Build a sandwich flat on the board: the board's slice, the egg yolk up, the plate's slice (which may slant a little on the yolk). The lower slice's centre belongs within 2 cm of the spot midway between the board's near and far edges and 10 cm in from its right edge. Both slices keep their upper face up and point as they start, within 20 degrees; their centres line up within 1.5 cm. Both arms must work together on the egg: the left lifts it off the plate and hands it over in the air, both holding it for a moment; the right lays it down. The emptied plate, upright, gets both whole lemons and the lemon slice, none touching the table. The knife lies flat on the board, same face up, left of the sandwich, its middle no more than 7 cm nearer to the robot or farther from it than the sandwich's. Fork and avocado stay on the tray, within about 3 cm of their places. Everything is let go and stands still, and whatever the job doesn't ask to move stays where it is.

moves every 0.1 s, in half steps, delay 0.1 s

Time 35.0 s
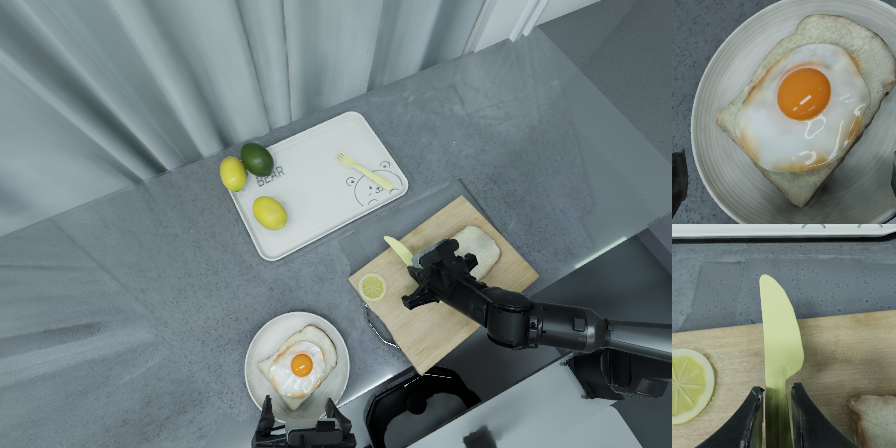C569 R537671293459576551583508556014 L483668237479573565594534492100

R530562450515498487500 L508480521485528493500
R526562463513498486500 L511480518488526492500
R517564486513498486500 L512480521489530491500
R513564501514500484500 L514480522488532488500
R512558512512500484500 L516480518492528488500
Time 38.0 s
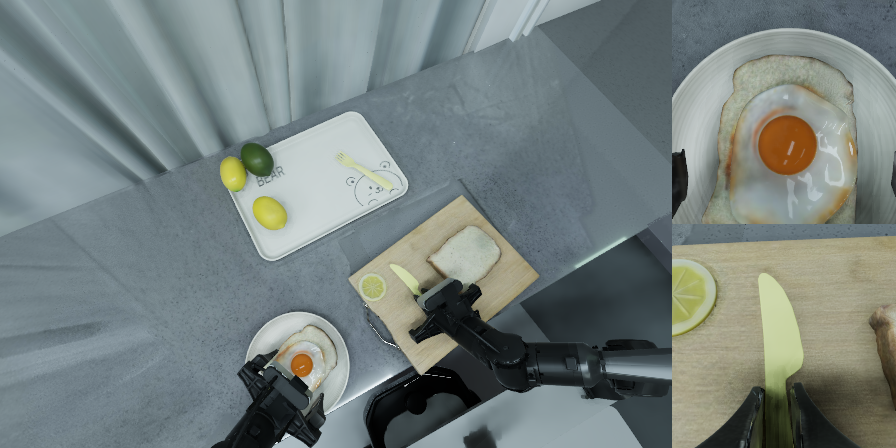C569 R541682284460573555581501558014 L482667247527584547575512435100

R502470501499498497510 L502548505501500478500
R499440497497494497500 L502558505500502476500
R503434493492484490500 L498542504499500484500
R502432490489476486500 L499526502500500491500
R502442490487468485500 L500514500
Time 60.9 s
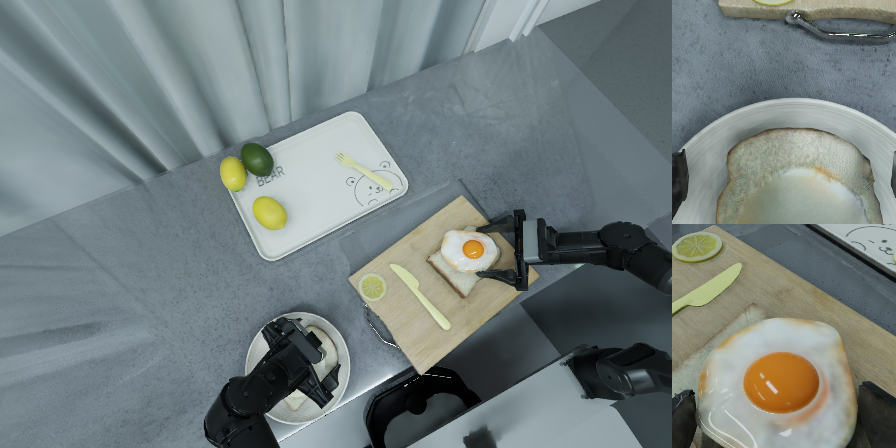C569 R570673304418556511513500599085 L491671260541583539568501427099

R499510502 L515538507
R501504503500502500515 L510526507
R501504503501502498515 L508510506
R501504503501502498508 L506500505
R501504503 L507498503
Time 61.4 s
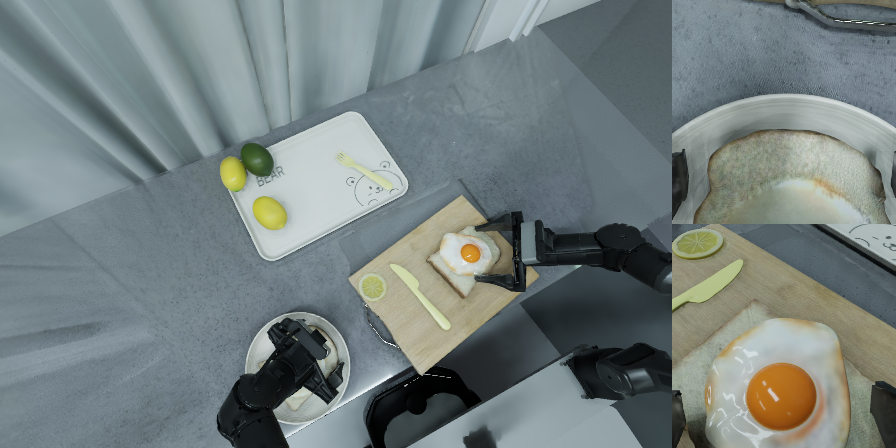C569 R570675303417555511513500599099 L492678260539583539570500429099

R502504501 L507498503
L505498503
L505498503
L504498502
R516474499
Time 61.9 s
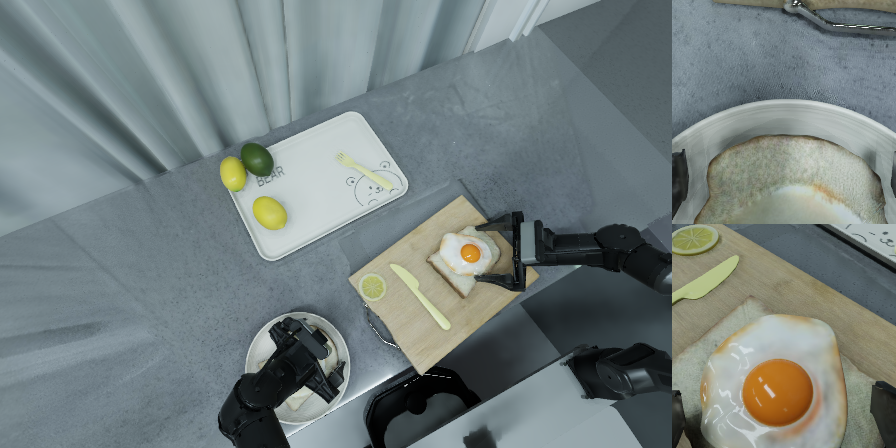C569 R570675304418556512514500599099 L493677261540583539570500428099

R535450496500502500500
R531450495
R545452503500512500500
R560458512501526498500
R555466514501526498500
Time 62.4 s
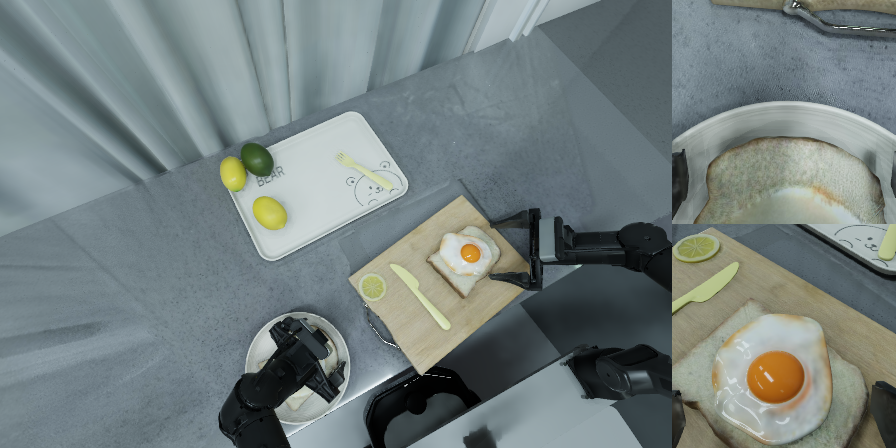C569 R575670303418556513516500599099 L493677261540583539569500428099

R560474514499532497500
R569480517499536497500
R579480523499544497500
R581480524499548497500
R582480527499550497500
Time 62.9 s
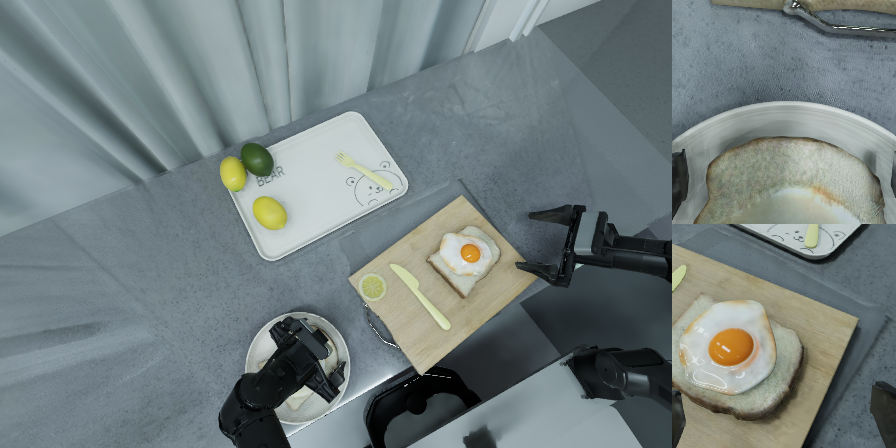C569 R589663307424556533539498592099 L493677261540583539569500428099

R583480530501550498500
R586480533500552500500
R588480534500554500500
R590478535498554499500
R590478535500554500500
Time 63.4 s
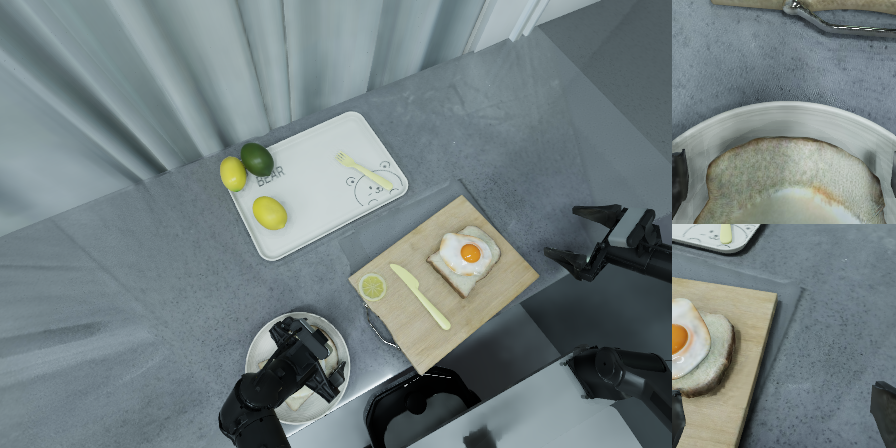C569 R605657310440557557568498574099 L493677261540583539569500428099

R567482531500540500500
R563478531503536499500
R564476534504534500500
R564474534505534498500
R556476530505530498500
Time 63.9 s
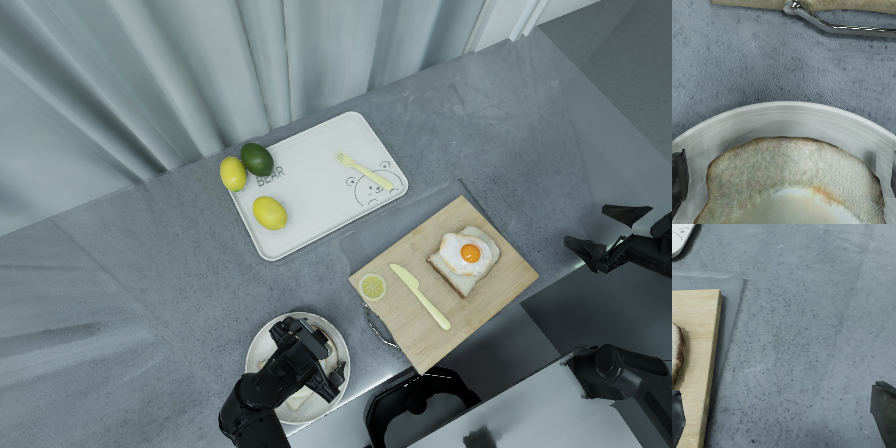C569 R616655313453558567582501557099 L493677261540583539569500428099

R551478528505528498500
R548480529505526498500
R547480528505524498500
R545480527506522496500
R545480527506522496500
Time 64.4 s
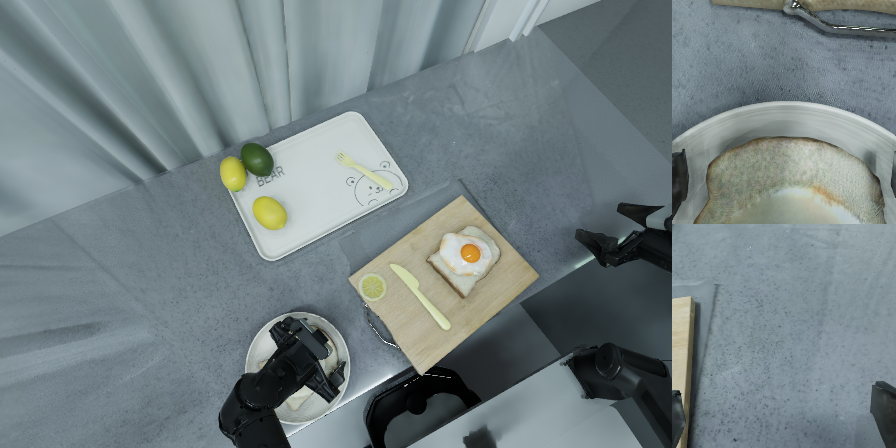C569 R621654314460559570588503548099 L493677261540583539569500428099

R545480527506522496500
R542482528506520496500
R537482526506518496500
R533484524508516497500
R531484523509514495500
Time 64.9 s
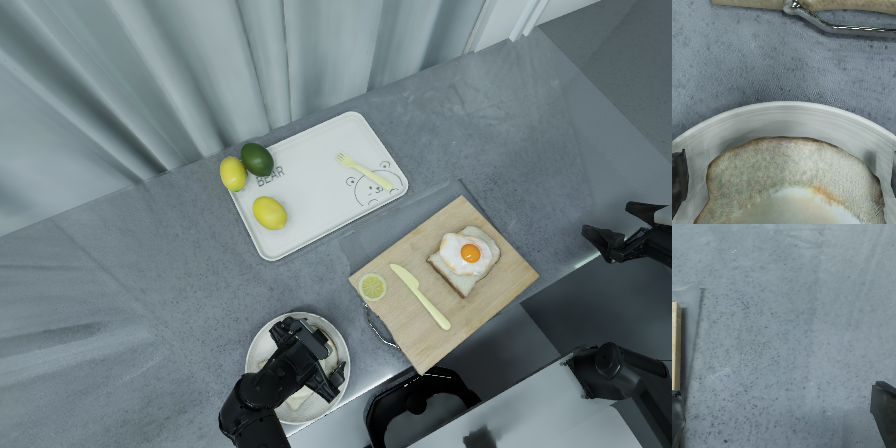C569 R624653315463559572590503544099 L493677261540583539569500428099

R529486522509514495500
R527486523508512497500
R527486523508512497500
R524486520506510496500
R516488514505508498500
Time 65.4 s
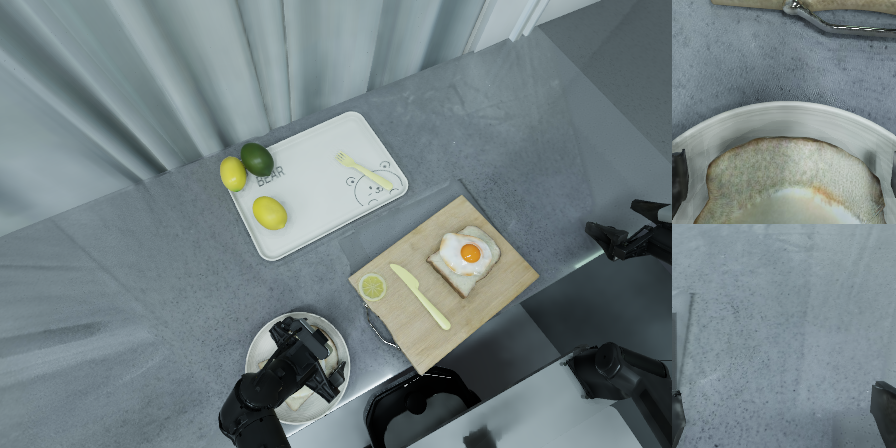C569 R625652316466558574591502541099 L493677261540583539569500428099

R509494509
R505502504
hold
hold
hold
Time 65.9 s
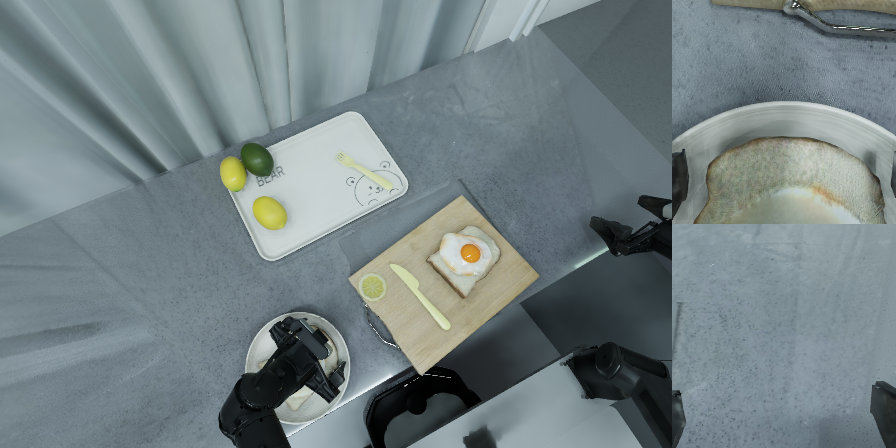C569 R627650318469556576592499538099 L493677261540583539569500428099

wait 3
L500506500
L500512500
L500518500501502498500
L502520501
L500522500500502500500
L498520499
L498520499
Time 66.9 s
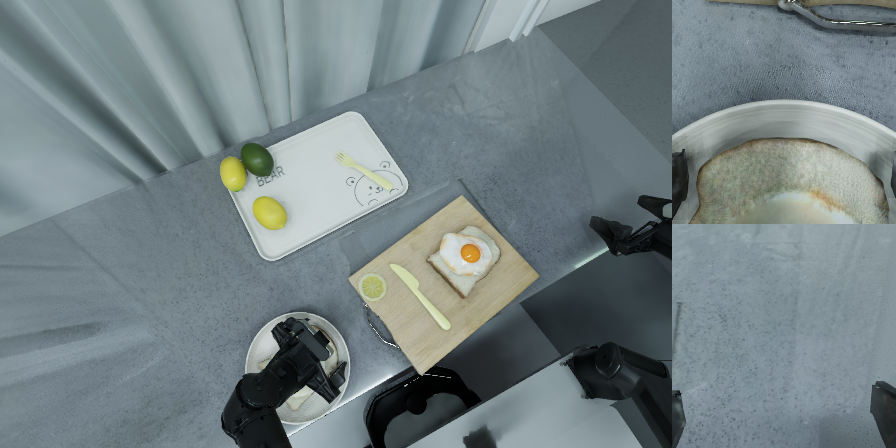C569 R627650318469556576592500538099 L494680261541582539568501427099

L499518502
L499518502
L500518500
L500518500
L501520498
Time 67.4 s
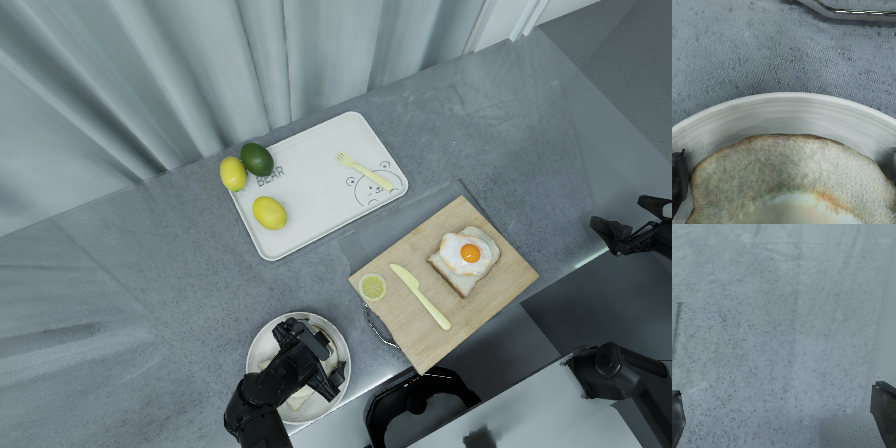C569 R627650318469556576592500538099 L493682261540582540568501427099

L501520498
L501520498
L502522496
L500500500500500500500
L500500500
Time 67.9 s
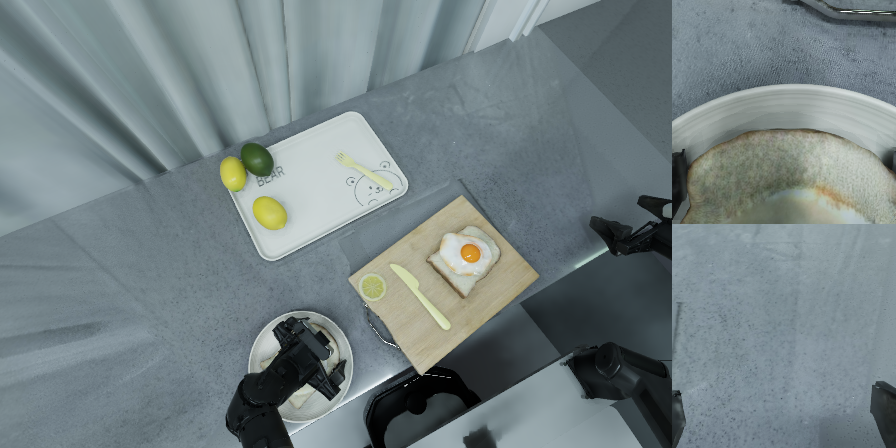C569 R627650318469557576592500538099 L494683262541582541569502427099

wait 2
L501500498
hold
L498500499498500499495
L498500499498500499495
L498498499500500500490
L498498499500500500490
L500500500500500500490
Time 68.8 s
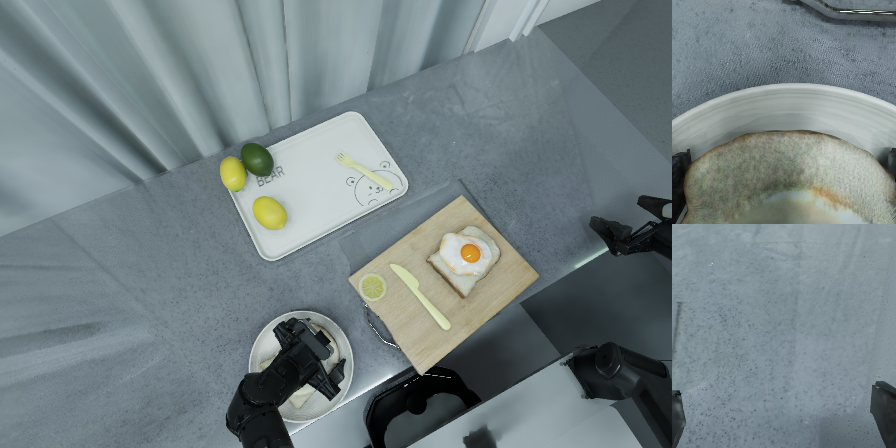C569 R627650318469557576592500538099 L494683262541582541569502427094

L500498500500500500490
L500498500500500500495
L500498500500500500495
L500488500500500500495
L500478500500500500505
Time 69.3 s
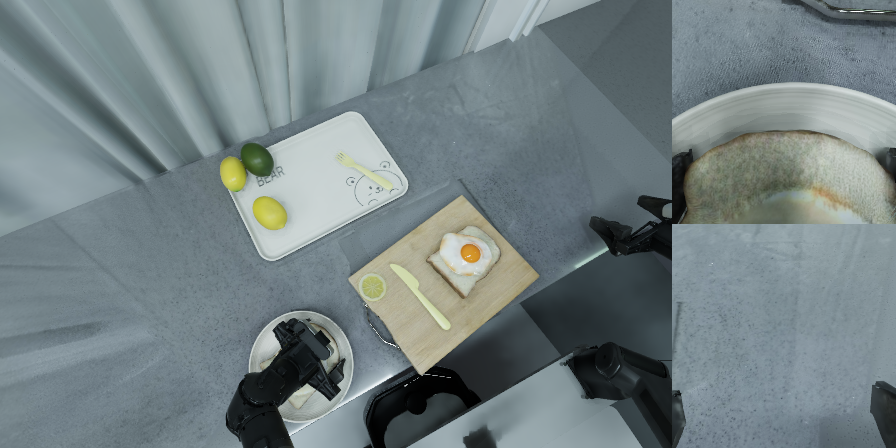C569 R627650318469557576592500538099 L494683261541582540569502427092

L500446500
L500418500
L501432498
L501460498
L501486498
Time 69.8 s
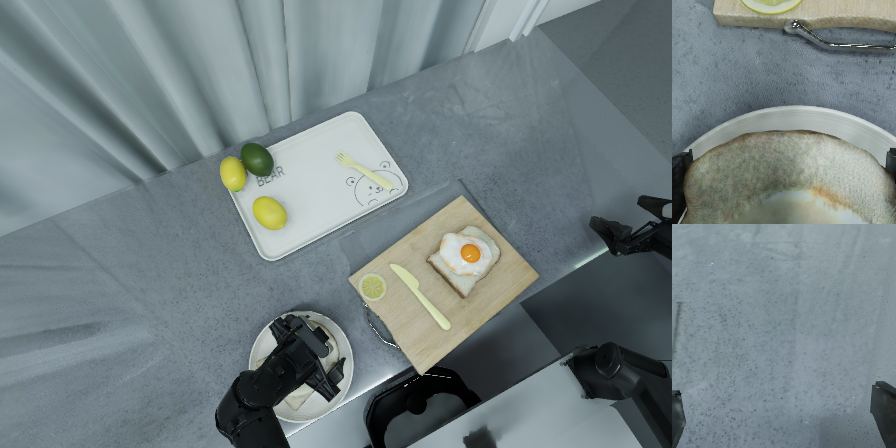C569 R627650318469557576592500538099 L494673262541582539568501427092

L500492500
L499492502
L499492502
L499494502
L499496502
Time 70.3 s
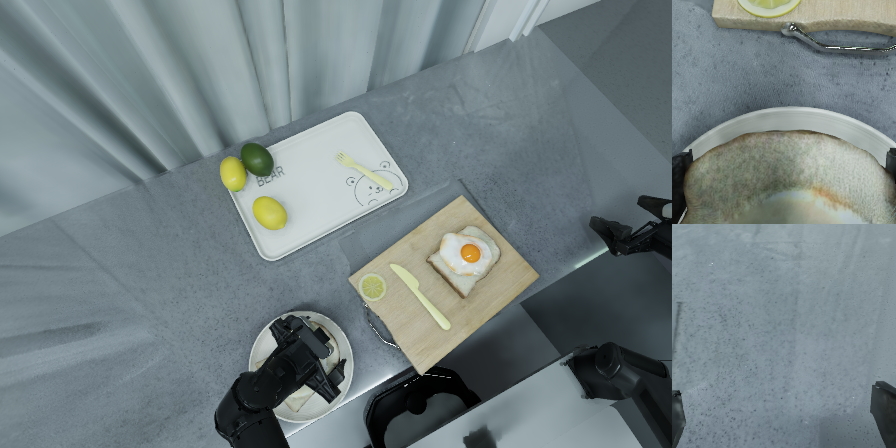C569 R627650318469557576592500538099 L494672261541582539568501427092

hold
hold
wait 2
L524496515499504502500
L551492528497508503500
L547492526497506503500
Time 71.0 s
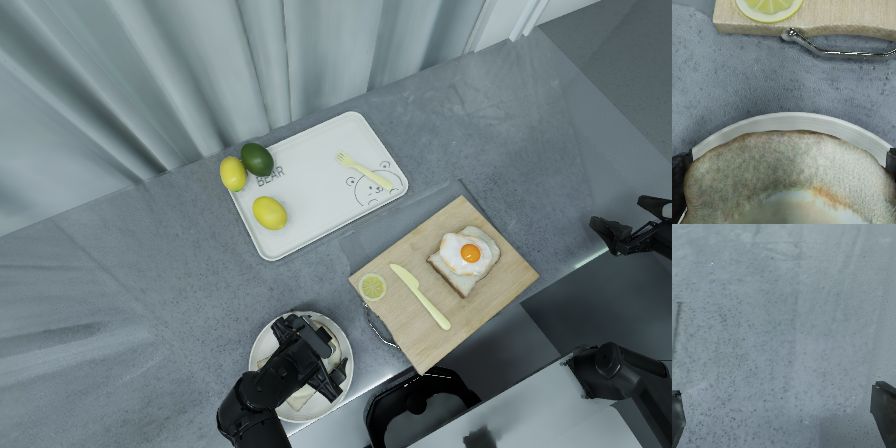C569 R627650318469557576592500538099 L496671262541582539567502426092

L552492531497506503500
L559492534496506505500
L569492541496508505500
L570492543496506505500
L569494545497504503500
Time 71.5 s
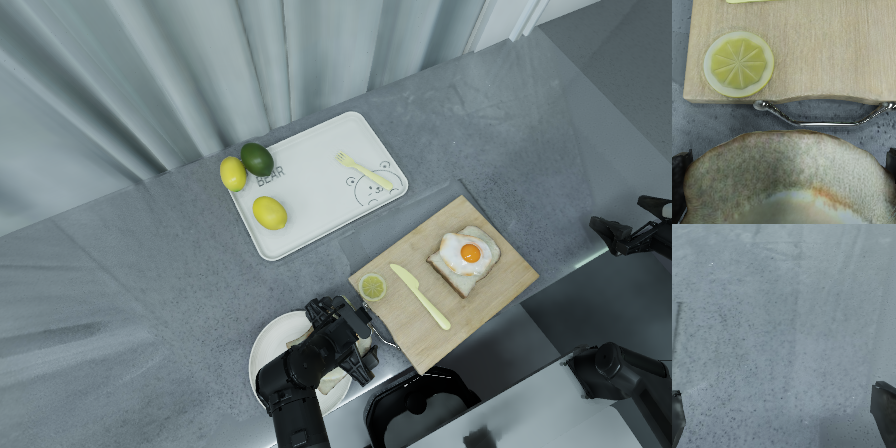C569 R627650318469557576592500538099 L510668268542584534562501422092

L569492547
L569490547
L570488550
L570486550505498504500
L569484551505496503500
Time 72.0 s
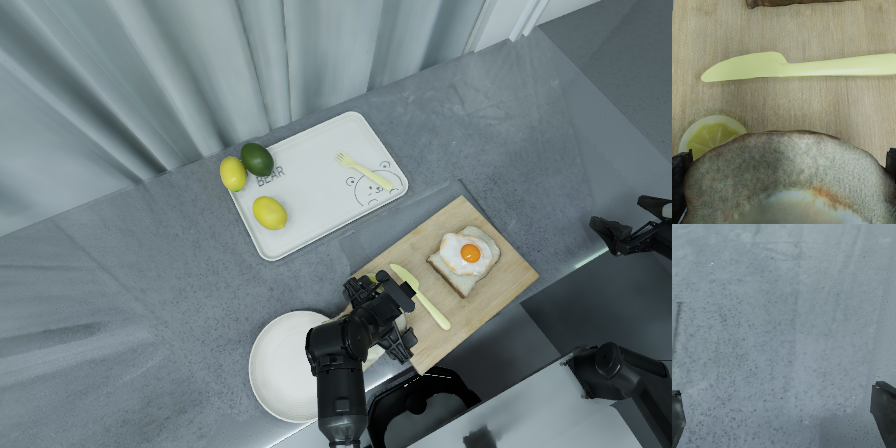C569 R627650318469557576592500538099 L526666276543585531560498420092

L568482553507494503500
L568480553508492502500
L570478554511490501500
L564476552512490499500
L556474550512490497500
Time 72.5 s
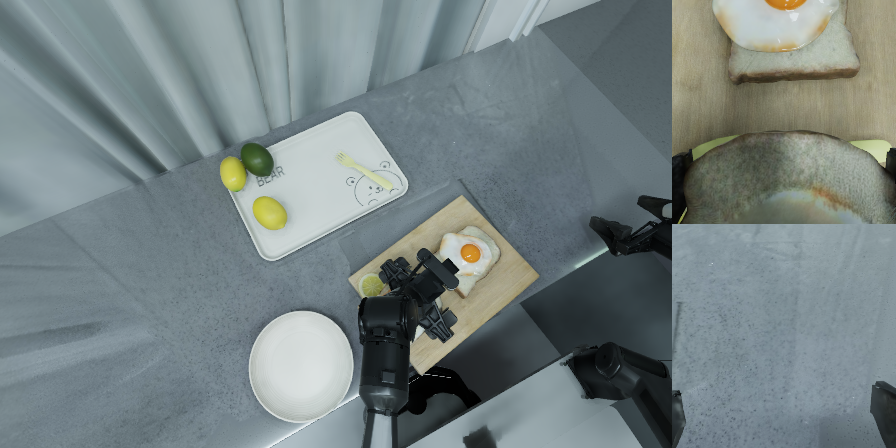C569 R627650318469557576592500538099 L540664283543585531562497421092

L545474545514492498500
L525478536513494500500
L520476533515494500500
L518476533515494500500
L518474533515494500500
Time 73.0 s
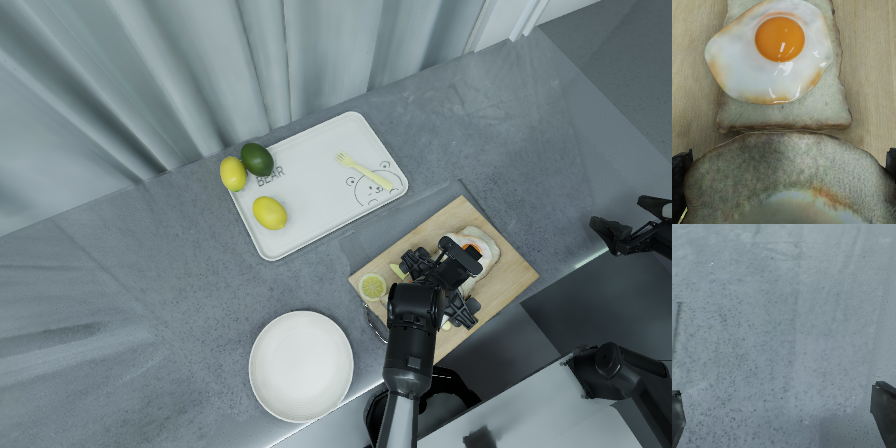C569 R627650318469557576592500538099 L550663288543584532565496424092

L516474532515494500500
L513472530515496500500
L513472530517496501500
L513472528517496501500
L513472528518496499500
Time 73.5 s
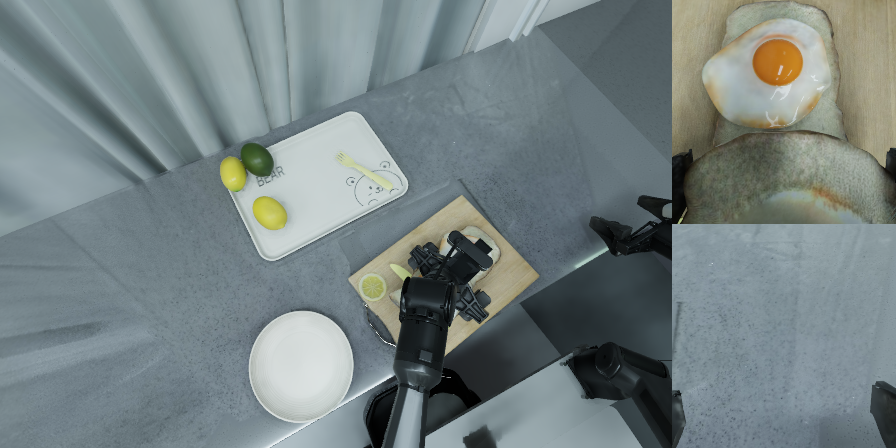C569 R627650318469557576592500538099 L554663290543584533566495425092

L507472528518496499500
L502472525517496501500
L498472523515496500500
L499472522515498500500
L497474521517498501500
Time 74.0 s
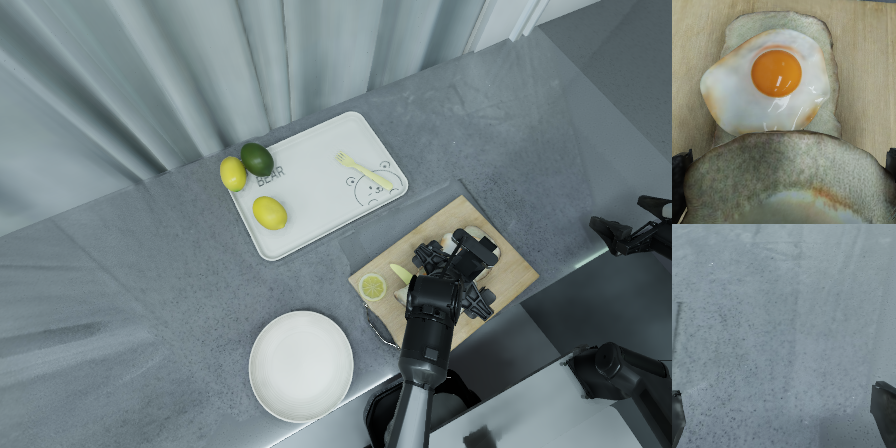C569 R627650318469557576592500538099 L556663291543583534567495426092

L498474519515498500500
L497476516514498502500
L498480510511500501500
L499484506506500501500
L499486502
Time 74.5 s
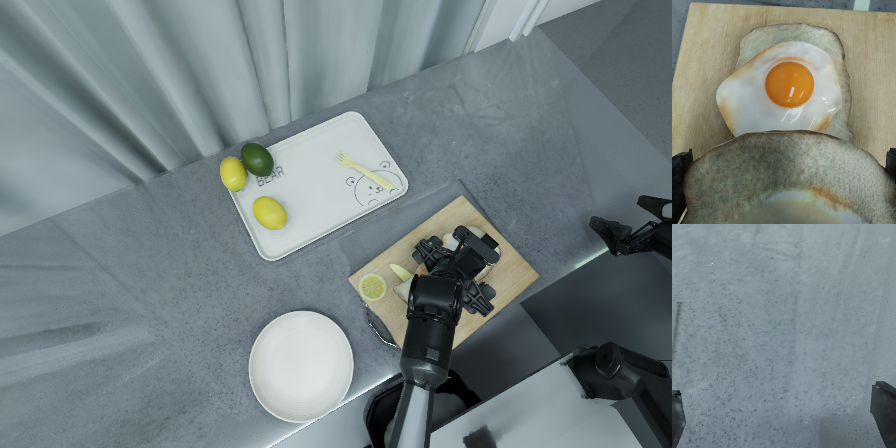C569 R627650318469557576592500538099 L556661294542582539568500427092

L500490500
L499496497
hold
hold
hold
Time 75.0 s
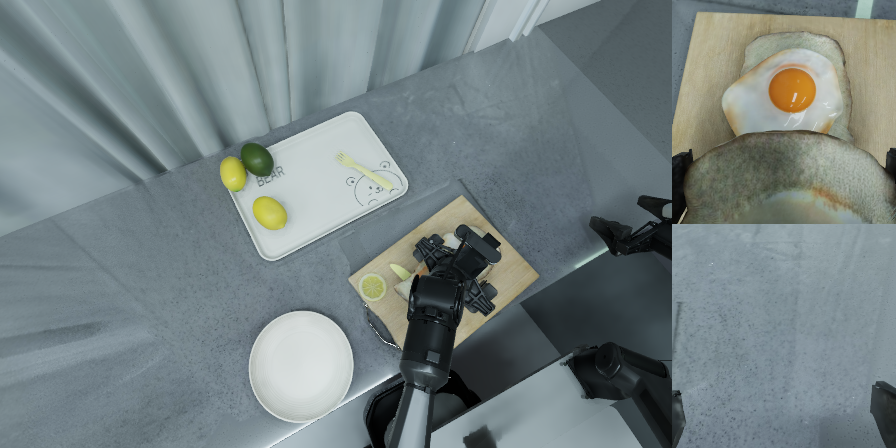C569 R627650318469557576592500538099 L556659294543581540568501426092

hold
L517506515
L534508531497502501500
L553516547
L561528554493500501500
L549528542491500500500
L543522540493498501500
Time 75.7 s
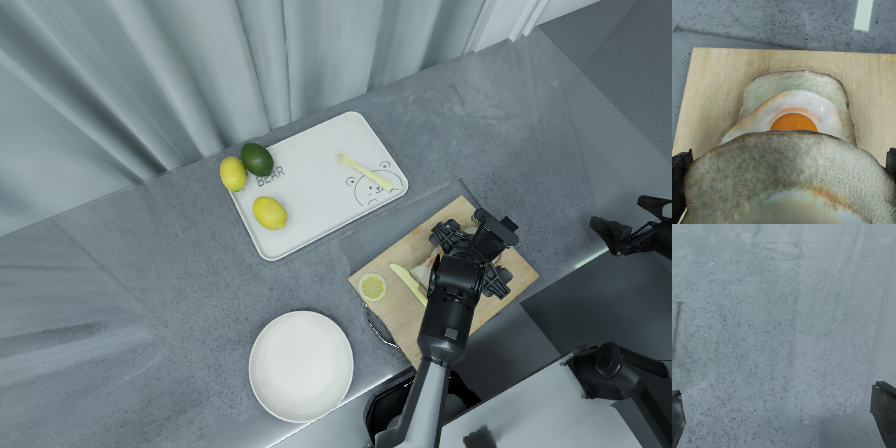C569 R627650318469557576592500538099 L564660302543581540567501426092

L539516535
L537510535500498500500
L531510528
L518506517
L514502513
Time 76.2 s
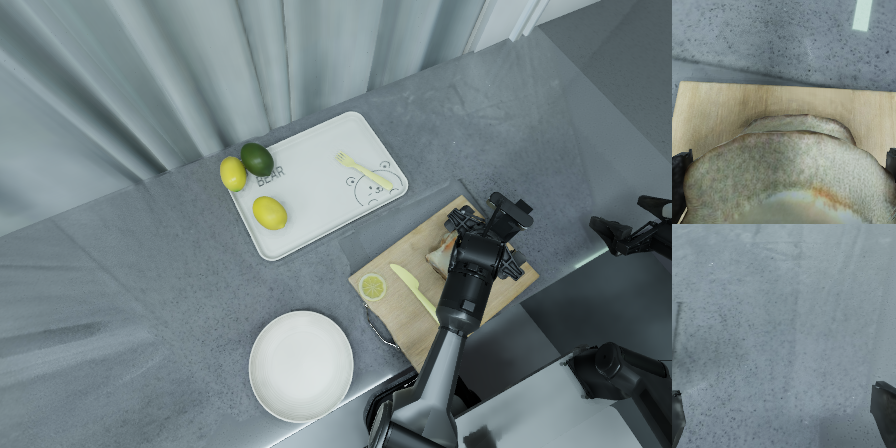C569 R627650318469557576592500538099 L572664309543582539567500426092

L512498512
L514498513
L512498512503498499500
L512498512
L512496512
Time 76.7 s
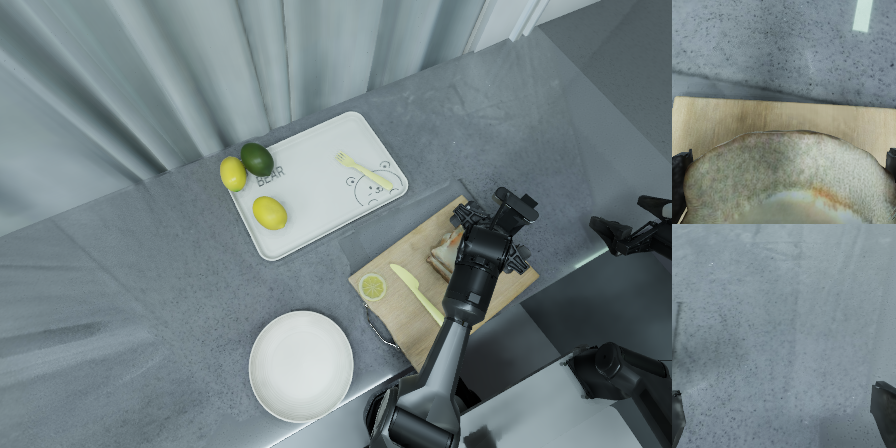C569 R627650318469557576592500538099 L575665312543582539567500426092

L512494512
L506494507
L501492503
L497490501
L497488501
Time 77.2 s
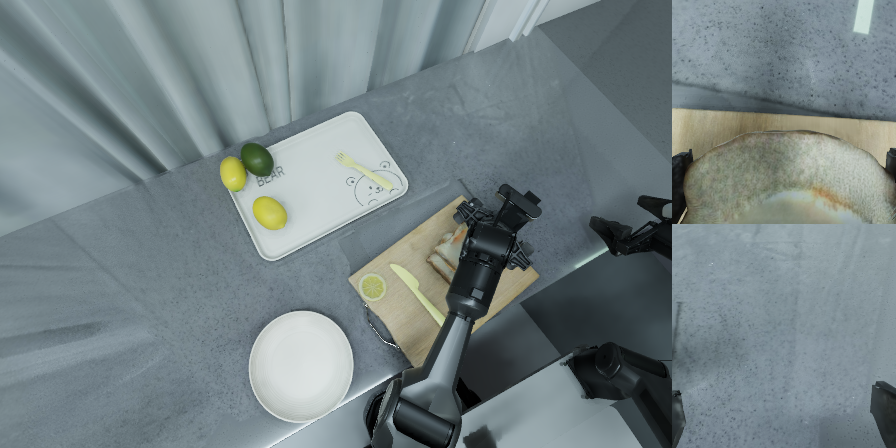C569 R627650318469557576592500538099 L577666314543582539567500426092

L497490501
L497490501
L498492499
L498492499
L498492499
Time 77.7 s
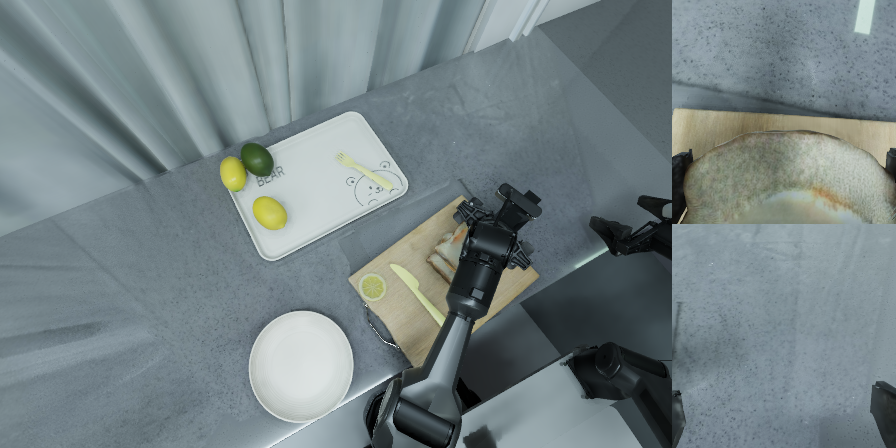C569 R627650318469557576592500538099 L577666314542581539568500426092

L498494499
L498494499
L500494500
L500494500
L500496500
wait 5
L500510500
L500520500499500502500
L502530501
L503536503497500501500
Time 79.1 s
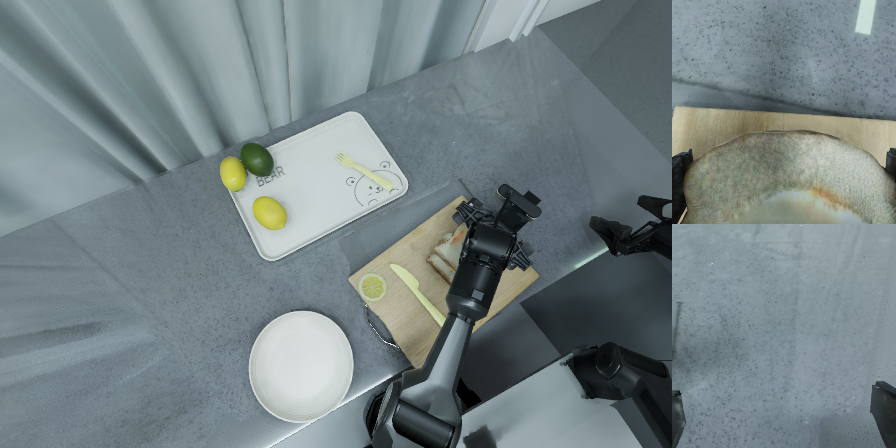C569 R627650318469557576592500538099 L577666313542582540568500427092

L503538503
L503538503497502501500
L504530502
L504518502
L504516502
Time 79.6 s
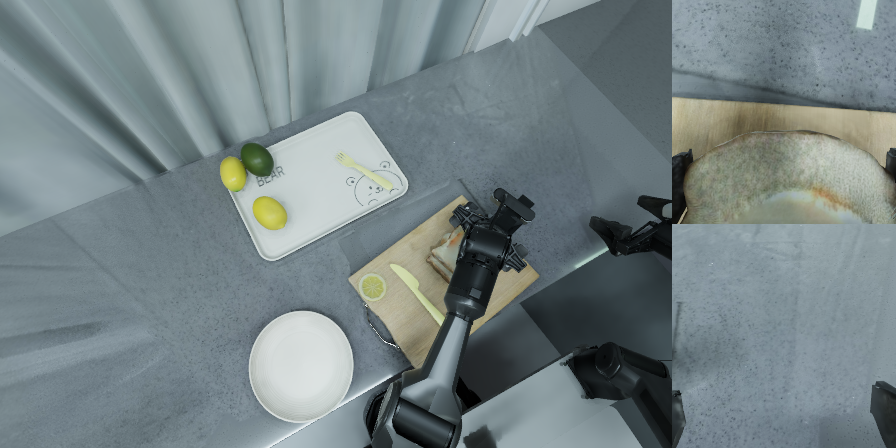C569 R627650318469557576592500538099 L577670314541582539568500427092

L504516502
L504516502498500499514
L504516502498500499508
L504516502497500501505
L503514499
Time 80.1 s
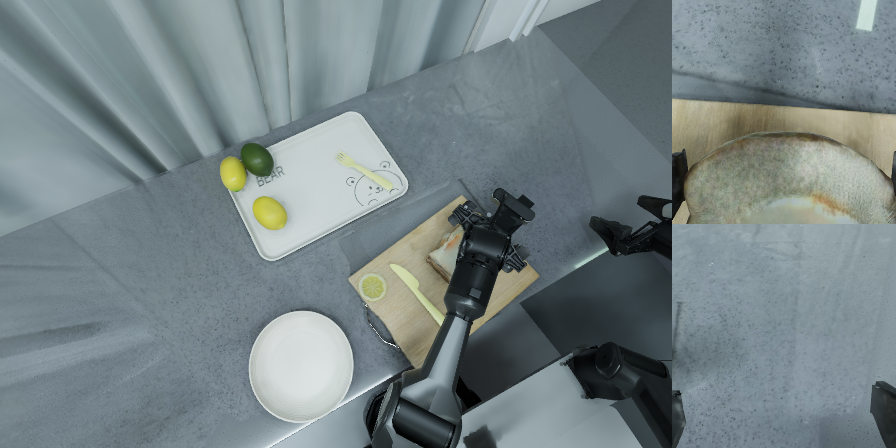C569 R627650318469557576592500538099 L577671314542582539568500427099

L503510499
L501504498
hold
hold
L494472489
L490446480
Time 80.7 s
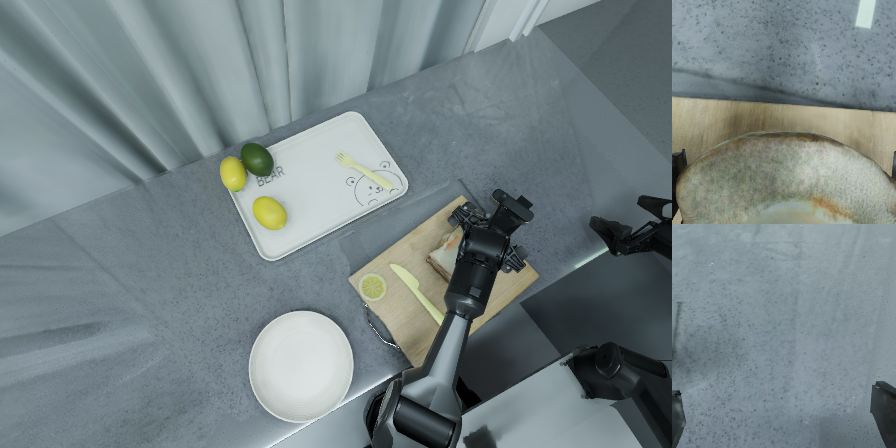C569 R627650318469557576592500538099 L577672314541583538568500427099

L462426467499500502500
L437408460501498503500
L417428460501496507500
L404460465498494508500
L409488469496494509500
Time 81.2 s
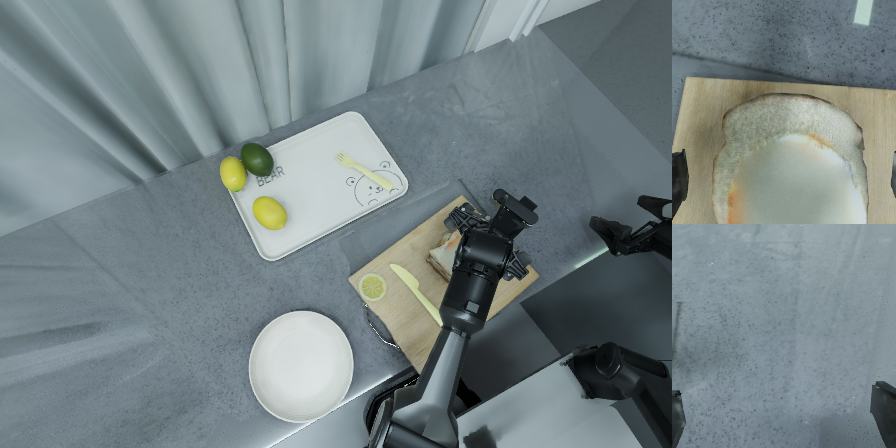C569 R627650318469557576592500538099 L569659307540583538568500427099

L410504472495494511500
L413508473496492509500
L418510473497494507500
L415516474496492509495
L413522473494492508495
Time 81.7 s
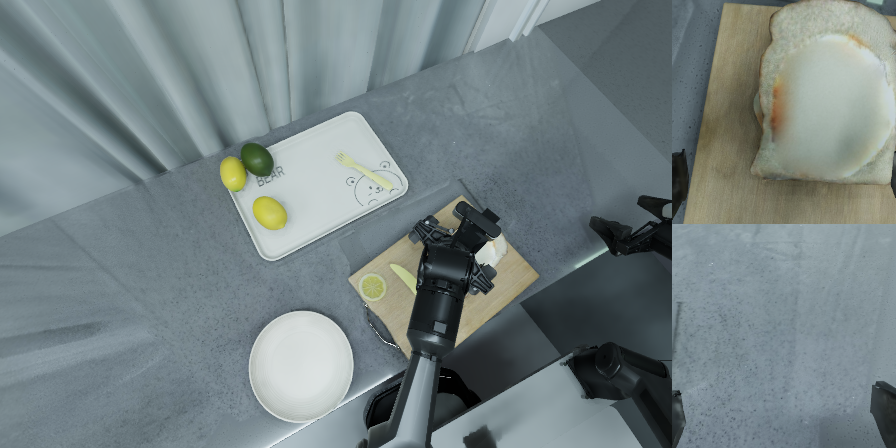C569 R627650318469557576592500538099 L552659300534587536571502430098

L418526473494492508490
L418532473492492507490
L420538474490492507490
L421540475490492507490
L424546474489490506490
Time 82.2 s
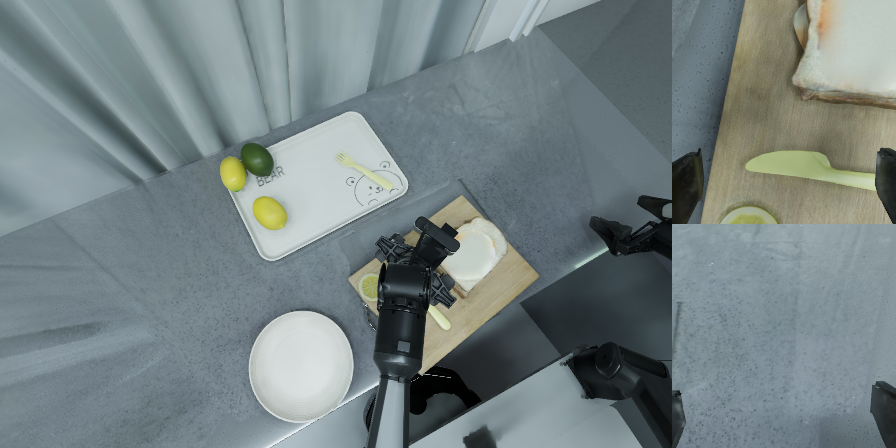C569 R627650318469557576592500538099 L537662295528589536574503433083

L432548475487490505493
L440548477487492505500
L450546479488494503500
L467534485490496502500
L473532487491496500500
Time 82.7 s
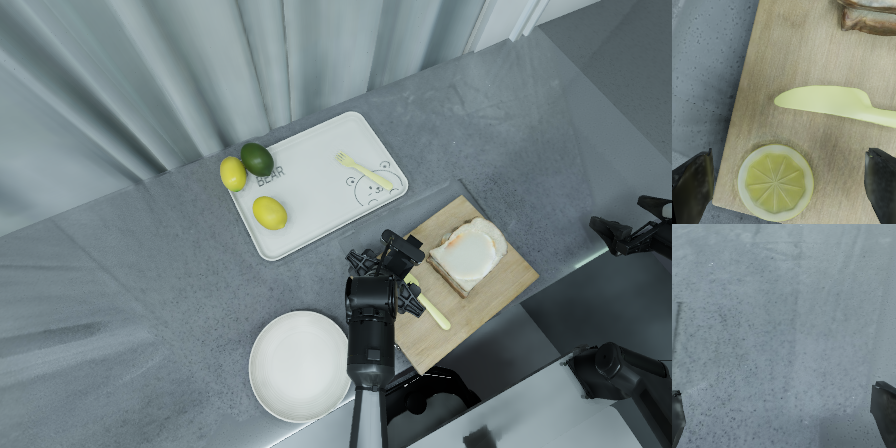C569 R627650318469557576592500538099 L523668290523592533578503437073

L477532487491496500500
L475534486488496501500
L477534487488496501500
L480532486488498501500
L480532486488498501500
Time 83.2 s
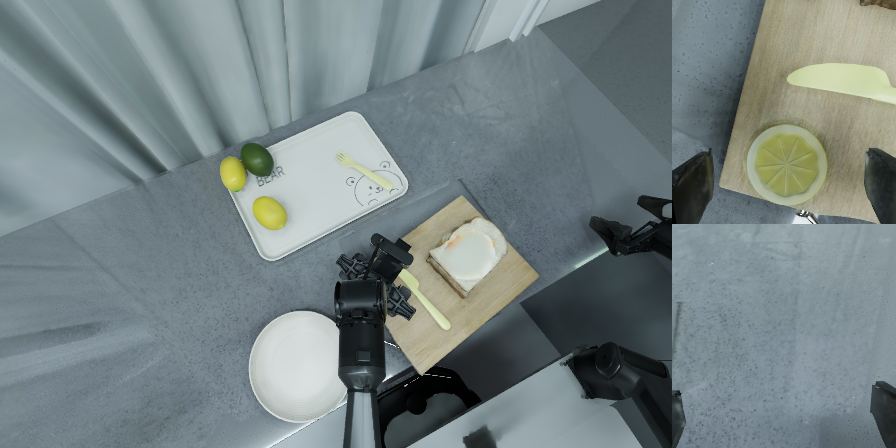C569 R627650318469557576592500538099 L520670289522592532579502439073

L480532486488498501500
L482532487489496499500
L486530487489498499500
L492526490491498500500
L493522490491500500500
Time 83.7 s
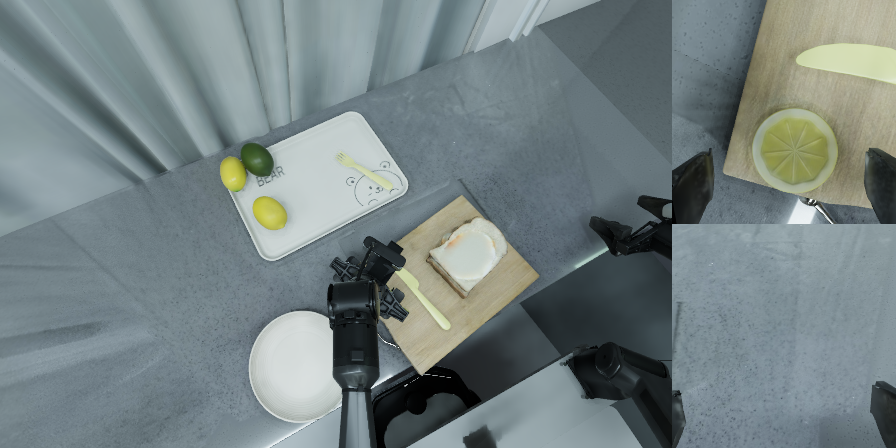C569 R627650318469557576592500538099 L517672288521593530580502440073

L495522491491498500500
L495520491491500500500
L495520491491500500500
L495520491491500500500
L497518492492500498500
L499516493494500499500
L500512496
L501506498
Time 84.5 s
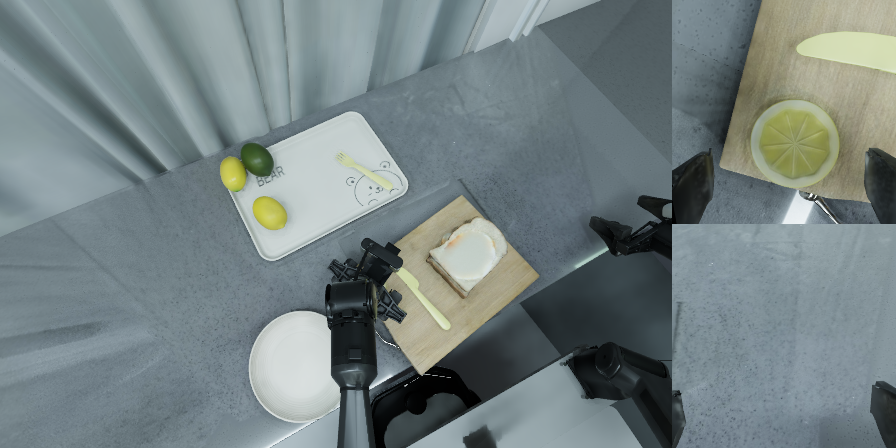C569 R627650318469557576592500538099 L516674287521594528580500440073

hold
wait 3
L503504503500498500500
L505510504500494500500
L506514507500492500500
L505516509502490501500
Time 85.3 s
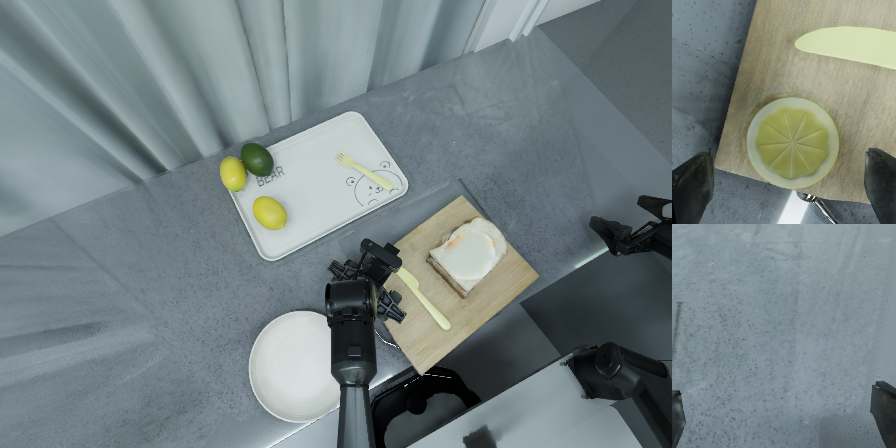C569 R627650318469557576592500538099 L516675287521594527581499441073

L506516511502492501500
L506516511504492502500
L506516511504492502500
L505514509504494502500
L503514508
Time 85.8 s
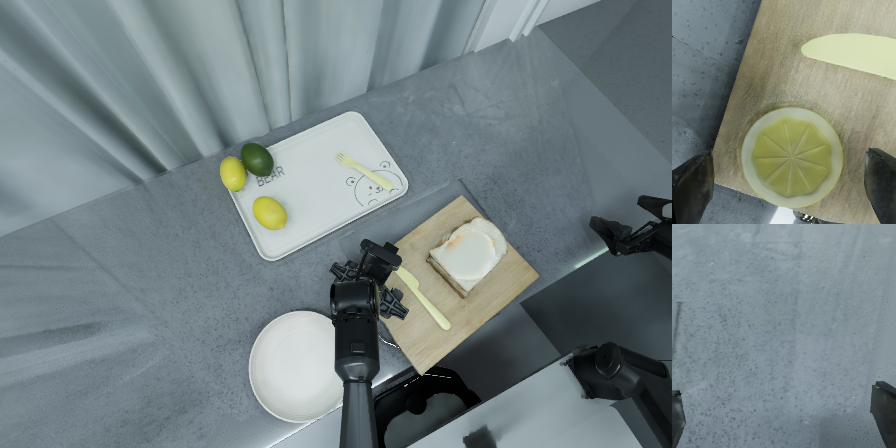C569 R627650318469557576592500538099 L517679288520594528584498446073

L501514507
L502516505
L502512505
L502510505
L502508505
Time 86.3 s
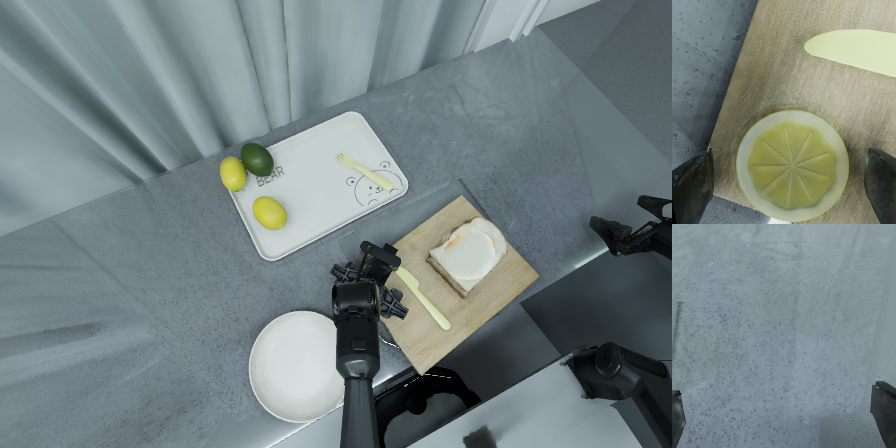C569 R627650318469557576592500538099 L518681288519594528585498447073

L502510505
L500500500500500500500
L500500500
hold
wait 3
L503500499500500500495
